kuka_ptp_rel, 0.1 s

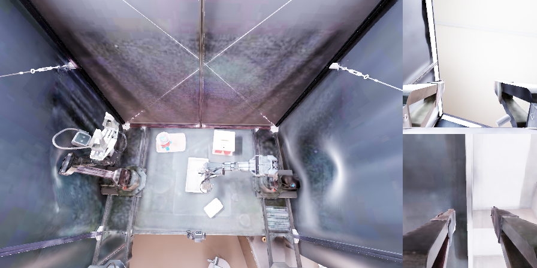R joints -6 19 10 -1 60 -92, 52 -51 50, 1 -1 -100, 6 100 -1, 30. L joints 0 -45 20 -16 -52 5, 62 313 752, 25 -22 94, -96 7 27, 64. Camera -202 0 1256, 42 -1 -91, 1 -100 1

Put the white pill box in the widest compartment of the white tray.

R: PTP_REL {A1 -0.86, A2 -2.67, A3 3.82, A4 5.69, A5 -2.39, A6 -0.91}
R: GRIP(30.1)
